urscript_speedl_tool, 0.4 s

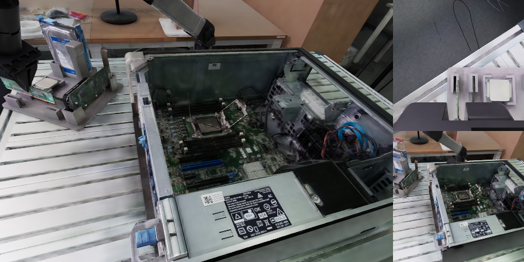R -353 323 412, -43 89 15, 28 -2 96, 0. Camera 398, 8 71 70, 99 -11 0

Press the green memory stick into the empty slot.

speedl(in_tool([0.094, 0.004, -0.201, 0.32, 0.25, 0.16]), a=5)
rq_move(255)
